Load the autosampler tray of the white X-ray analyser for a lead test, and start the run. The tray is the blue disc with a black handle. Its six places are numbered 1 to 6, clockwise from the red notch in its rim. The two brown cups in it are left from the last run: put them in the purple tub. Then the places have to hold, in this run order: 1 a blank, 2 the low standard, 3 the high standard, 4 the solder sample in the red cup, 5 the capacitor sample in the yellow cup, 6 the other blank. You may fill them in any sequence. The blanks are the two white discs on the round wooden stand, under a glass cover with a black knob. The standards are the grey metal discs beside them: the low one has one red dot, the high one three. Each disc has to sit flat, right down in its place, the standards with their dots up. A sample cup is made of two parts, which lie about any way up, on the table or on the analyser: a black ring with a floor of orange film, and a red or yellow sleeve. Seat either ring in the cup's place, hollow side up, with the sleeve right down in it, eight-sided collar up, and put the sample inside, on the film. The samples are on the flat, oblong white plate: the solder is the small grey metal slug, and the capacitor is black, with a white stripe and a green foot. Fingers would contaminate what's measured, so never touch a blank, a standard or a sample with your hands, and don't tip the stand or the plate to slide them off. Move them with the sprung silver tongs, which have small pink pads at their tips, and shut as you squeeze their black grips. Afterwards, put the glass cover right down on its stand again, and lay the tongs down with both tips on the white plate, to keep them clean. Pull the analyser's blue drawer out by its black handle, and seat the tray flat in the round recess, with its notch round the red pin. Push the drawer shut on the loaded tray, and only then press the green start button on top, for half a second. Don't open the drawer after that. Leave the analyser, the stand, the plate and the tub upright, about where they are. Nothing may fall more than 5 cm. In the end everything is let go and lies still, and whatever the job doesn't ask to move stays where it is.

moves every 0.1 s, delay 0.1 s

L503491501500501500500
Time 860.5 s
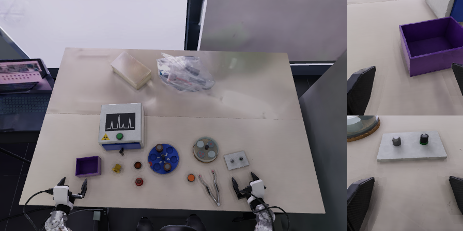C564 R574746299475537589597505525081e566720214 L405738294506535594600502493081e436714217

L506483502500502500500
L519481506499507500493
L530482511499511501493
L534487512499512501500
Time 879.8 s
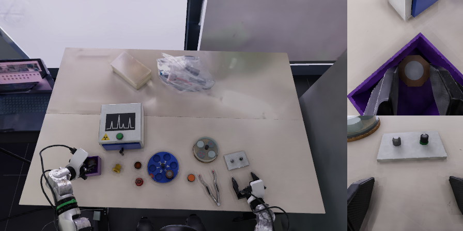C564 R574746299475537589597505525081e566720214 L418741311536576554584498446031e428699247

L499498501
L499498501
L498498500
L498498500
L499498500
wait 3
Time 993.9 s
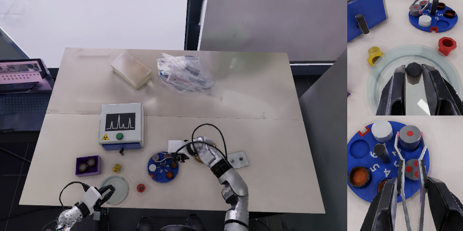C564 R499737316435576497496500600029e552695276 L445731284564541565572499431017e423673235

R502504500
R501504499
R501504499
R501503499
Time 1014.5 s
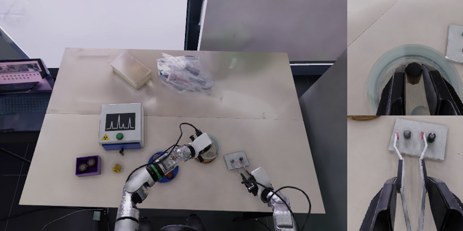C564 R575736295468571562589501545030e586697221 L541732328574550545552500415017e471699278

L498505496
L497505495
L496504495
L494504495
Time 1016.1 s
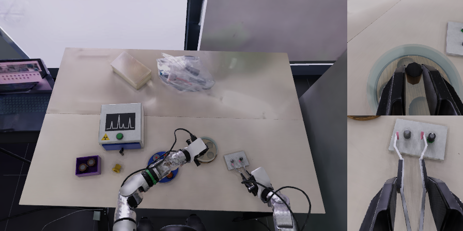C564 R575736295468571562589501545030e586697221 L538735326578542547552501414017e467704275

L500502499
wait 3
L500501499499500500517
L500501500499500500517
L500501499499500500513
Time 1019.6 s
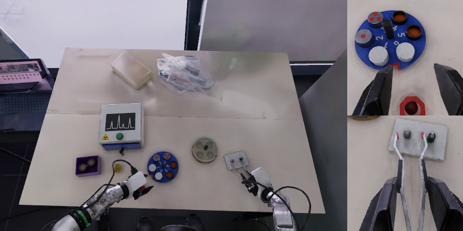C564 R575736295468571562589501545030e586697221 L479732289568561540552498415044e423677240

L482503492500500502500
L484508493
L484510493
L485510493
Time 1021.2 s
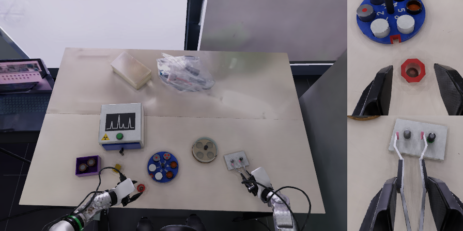C564 R575736295468571562589501545030e586697221 L469736284567562539551499414044e424671237

L497502499
L498501499
hold
hold
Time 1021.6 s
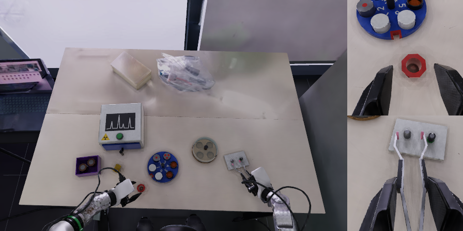C564 R575736295468571562589501545030e586697221 L468736284567564539552499414044e424671237

hold
hold
L502506501
L504510502
L505512503
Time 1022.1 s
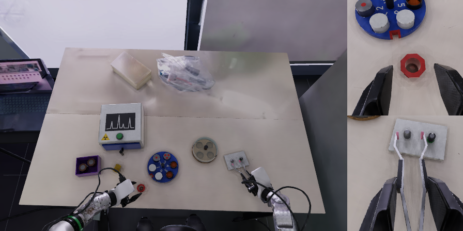C564 R575736295468571562589501545030e586697221 L469738284567563539551498414044e424672237

L503507504
L502505504
L503505504
L504506504
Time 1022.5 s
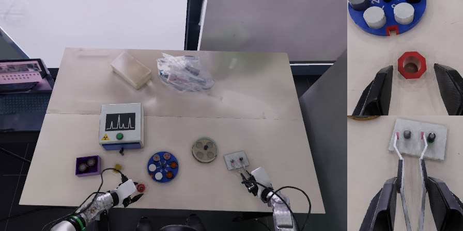C564 R575736295468571562589501545030e586697221 L470741284567564538551498414044e423676237

L504506504
L503506505
L503505504
L502502503
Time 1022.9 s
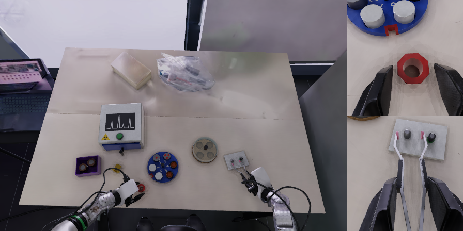C564 R575736295468571562589501545030e586697221 L471743285567564538551498414044e423679237

hold
L501499501501499499460
L501499501501499499460
L502499501501499499471
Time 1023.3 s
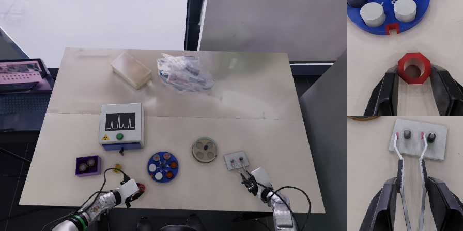C564 R575736295468571562589501545030e586697221 L471744285566564539552499414030e423680238

L502499501501500500471
L502500501500500500471
L502500500
hold
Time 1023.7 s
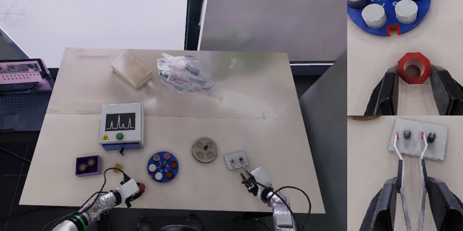C564 R575736295468571562589501545030e586697221 L471744285566564540552499415030e423680238

hold
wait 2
L500491500501500499490
L500482500
L501465502505500492490
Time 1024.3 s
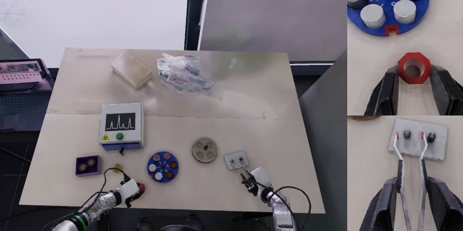C564 R575736295468571562589501545030e586697221 L471743285566564539551500414030e423679237

L504455503508500486490
L515460512507502488490
L526470521505505493490
L529481522501506497490
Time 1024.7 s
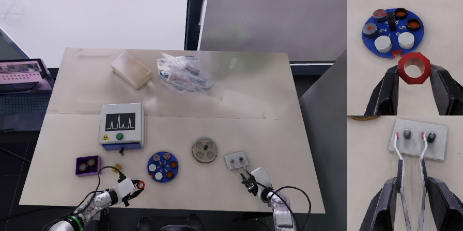C564 R575736295468571562589501545030e586697221 L474730287573553542549501413030e424672238

L527491522498506502490
L527498523496506505490
L528501523496507507490
L524506523495506510490
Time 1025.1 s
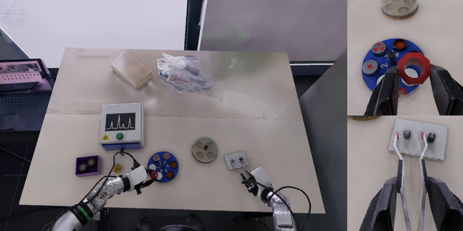C564 R575736295468571562589501545030e586697221 L487724295578552535541501409030e424682244

L523509524494506511490
L522511524494506512490
L518515522493504514490
L513517519494503515490
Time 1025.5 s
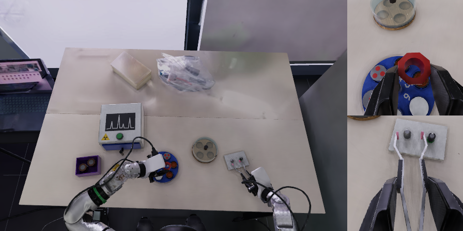C564 R575736295468571562589501545030e586697221 L498725303575561525531500405030e431690259

L510516516494502513490
L505511513497501509490
L500511509498500508490
L499510506499499507490
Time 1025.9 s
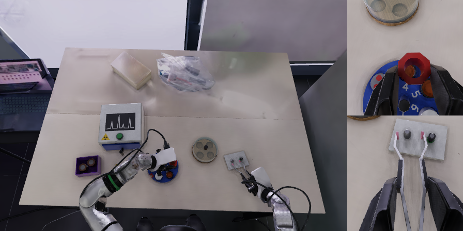C564 R575736295468571562589501545030e586697221 L503731307567572518527498404030e440691269

L501509504500500506490
L501507505500500505490
L501505506501499505490
L501504506501499504490
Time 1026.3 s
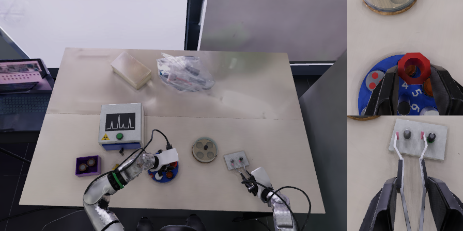C564 R575736295468571562589501545030e586697221 L503735307562577515527497404030e442691271

L501504505501499504490
L501503506501500504490
L501500505
L500497505
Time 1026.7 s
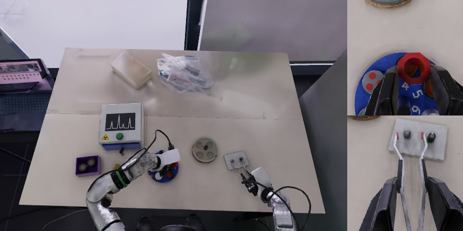C564 R575736295468571562589501545030e586697221 L503738307558580514528497404030e444692272

L501496505
L501495505
L501495505
L502494504
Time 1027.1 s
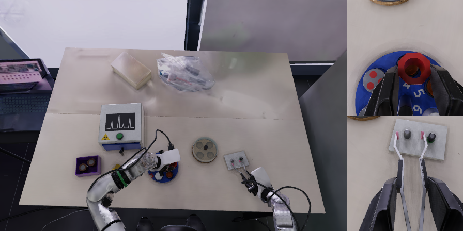C564 R575736295468571562589501545030e586697221 L503738308557581515528498404030e444692272

L502496503
L501497502
L501498502
L501498502
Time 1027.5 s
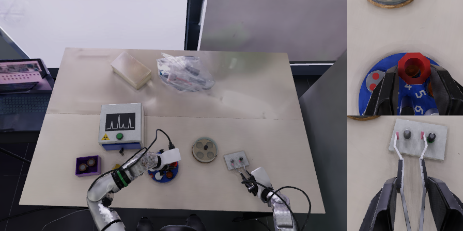C564 R575736295468571562589501545030e586697221 L503738308557581515528499404030e445691272

L500499501
L501499500
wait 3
L502503501500500498490
L503506502501500496490
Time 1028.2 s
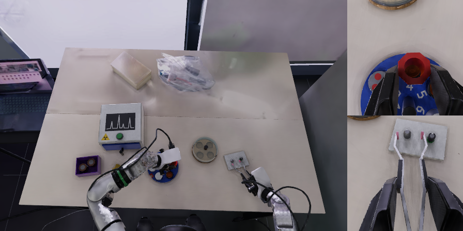C564 R575736295468571562589501545030e586697221 L503737309557581516528499404030e445692272

L503509502501500496490
L503509502
L503507502
L501505501
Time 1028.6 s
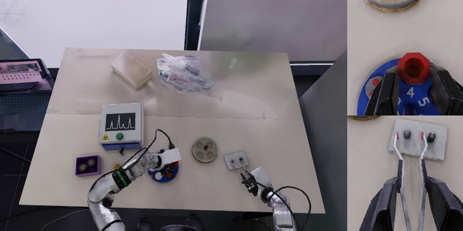C564 R575736295468571562589501545030e586697221 L505739309560578517528499404030e445694272

L499505499
L498505498500500499490
L497505498500500497490
L496505497501500493490
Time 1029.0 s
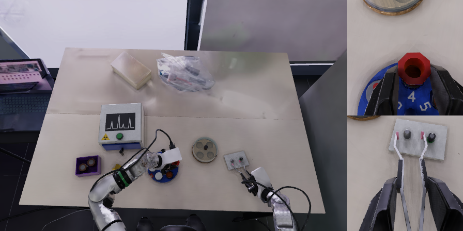C564 R575736295468571562589501545030e586697221 L505739310562576517527499404030e445694271

L495506498503499490490
L495506498504499488490
L494506497504500487490
L495506497502500492490
